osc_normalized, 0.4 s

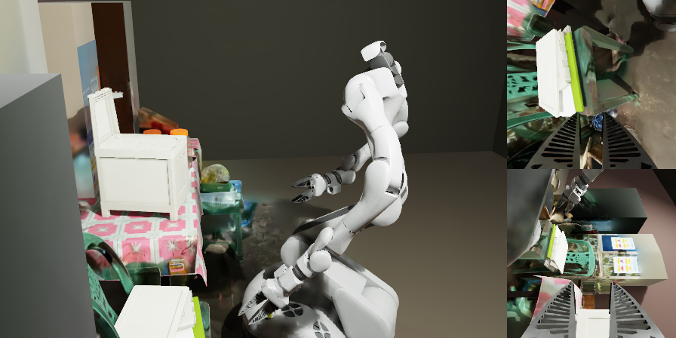R 148 -45 128, 44 90 0, 0 1 100, 61. L 100 547 -88, 65 27 -71, -66 -27 -71, 38. Base. Camera -490 1785 945, 39 -85 -34, -91 -42 0

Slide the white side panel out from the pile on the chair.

[0.000, 0.000, 0.000, 0.000, 0.000, 0.000, -0.04, 0.000, 0.000, 0.000, 0.000, 0.000, 0.000, 0.34, 0.115, 0.042, -0.056]
